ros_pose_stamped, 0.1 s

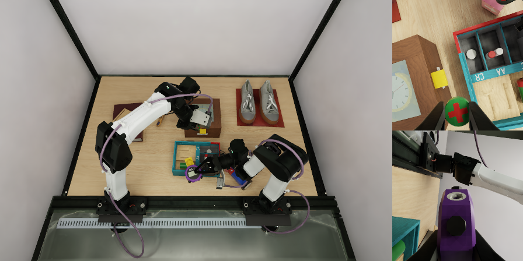R 113 -14 131, -32 94 -7, -13 3 99, 24. L 284 -10 198, -2 -43 -90, -95 30 -12, 23. Camera -179 -1 961, 50 -1 -86, 0 -100 1
right_pose: {position: {x: 0.1126, y: -0.0144, z: 0.1309}, orientation: {x: 0.161, y: -0.713, z: -0.679, w: 0.071}}
right_gripper: {position: 0.0240}
left_pose: {position: {x: 0.2844, y: -0.0098, z: 0.1975}, orientation: {x: 0.567, y: -0.794, z: 0.173, w: 0.135}}
left_gripper: {position: 0.0230}

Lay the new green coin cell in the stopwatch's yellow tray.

right_pose: {position: {x: 0.1126, y: -0.0144, z: 0.1308}, orientation: {x: 0.162, y: -0.713, z: -0.679, w: 0.071}}
right_gripper: {position: 0.0000}
left_pose: {position: {x: 0.2270, y: 0.0036, z: 0.1934}, orientation: {x: 0.448, y: -0.870, z: 0.130, w: 0.161}}
left_gripper: {position: 0.0000}
